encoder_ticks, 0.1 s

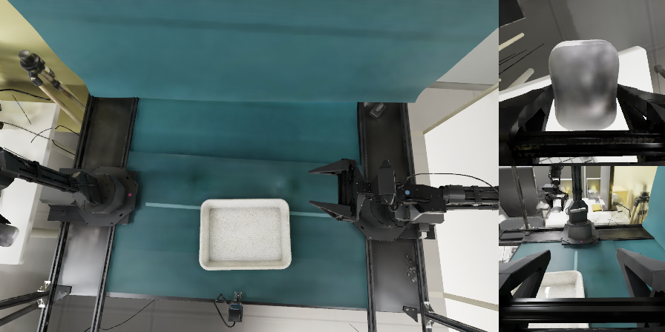R joints 0 -54 67 0 -16 1, 5 -181 304, 2 100 4, 100 -2 -2, 69. L joints -156 2 27 5 69 -142, -140 738 88, -4 -17 -98, -96 29 -1, 62. Camera -145 -17 987, 28 0 -96, 5 -100 1
2044,1428,2816,2043,1868,2055,69,276,2072,2354,2106,2836,430,62

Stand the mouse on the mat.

2044,1428,2816,2043,1868,2055,69,302,2007,2403,2107,2852,447,42
